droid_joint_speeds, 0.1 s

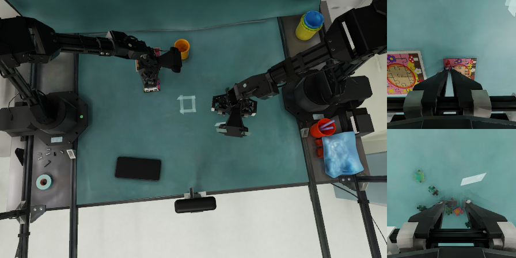R joints 7 8 39 0 42 -71, -35 -162 16, 0 2 -100, 22 98 2, 33. L joints 20 18 24 0 48 19, 129 121 14, -1 1 -100, -100 -1 1, 4. Camera -271 -8 861, 21 -1 -98, -10 -100 -1

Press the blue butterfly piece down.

[0.01, -0.01, 0.03, 0.00, 0.00, 0.01, 0.50, 0.00, 0.01, -0.01, 0.00, 0.01, 0.00, 0.95]
